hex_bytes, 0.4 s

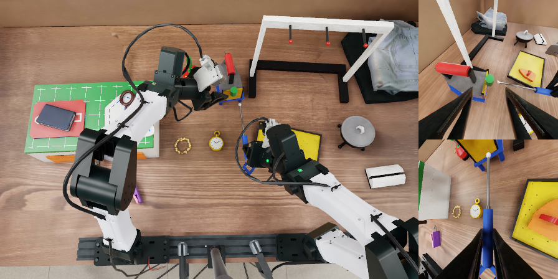R 110 823 249, -46 74 48, 86 50 6, 16. L 31 757 404, 81 52 27, 32 0 -95, 52. Camera 903, 0 95 32, 100 0 0

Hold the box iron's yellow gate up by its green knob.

7FA8007FC8027FA7EBFFF7F57FA7FE800800800756
